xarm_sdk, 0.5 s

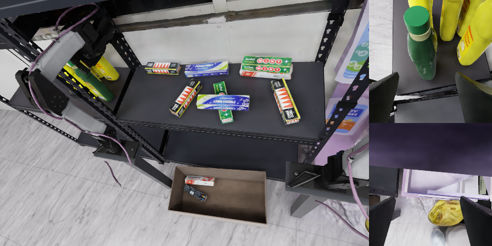R 112 -678 222, 84 0 -54, 2 -100 3, 87. L 270 515 252, 12 92 -38, 99 -14 -3, 76. Camera -224 -226 732, 42 38 -82, 25 -92 -30
right.set_servo_cartesian([112.1, -677.7, 222.4, 177.3, -57.2, 3.5])
right.set_gripper_position(849)
left.set_servo_cartesian([270.0, 515.2, 252.5, -175.2, -67.3, 77.3])
left.set_gripper_position(743)

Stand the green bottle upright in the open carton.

right.set_servo_cartesian([112.2, -677.6, 222.6, 177.3, -57.3, 3.5])
right.set_gripper_position(850)
left.set_servo_cartesian([268.8, 521.0, 265.4, -178.8, -69.5, 81.2])
